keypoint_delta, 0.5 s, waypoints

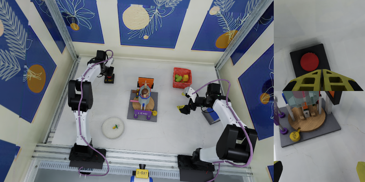R 280 795 420, -74 57 36, 44 0 90, 92. L -173 861 676, 20 86 46, 96 -7 -29, 0. Camera 946, 2 85 52, 100 -2 0

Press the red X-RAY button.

R500500500498500496502500504 L502494515467512494465509488
